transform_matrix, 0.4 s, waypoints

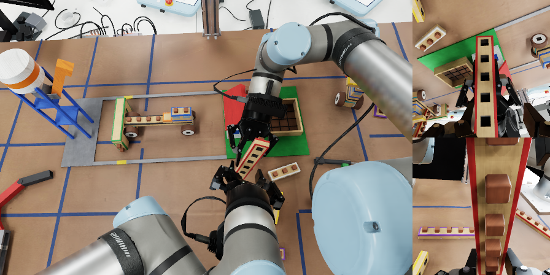R 406 -83 177, -85 27 -44, 21 96 18, 31. L 361 -73 273, 71 -6 -70, 27 94 20, 55. Camera 192 -19 828, 41 5 -91, 0 -100 -5
right matrix: -0.474 0.213 -0.855 0.406 -0.058 0.961 0.272 -0.083 0.879 0.179 -0.443 0.177; gripper: 0.031
left matrix: -0.652 0.267 0.709 0.361 0.326 0.944 -0.056 -0.073 -0.684 0.195 -0.703 0.273; gripper: 0.055

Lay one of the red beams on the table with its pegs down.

right matrix: -0.469 0.213 -0.857 0.406 -0.056 0.961 0.270 -0.081 0.882 0.174 -0.439 0.176; gripper: 0.000
left matrix: -0.650 0.222 0.726 0.358 0.283 0.958 -0.040 -0.088 -0.705 0.179 -0.686 0.275
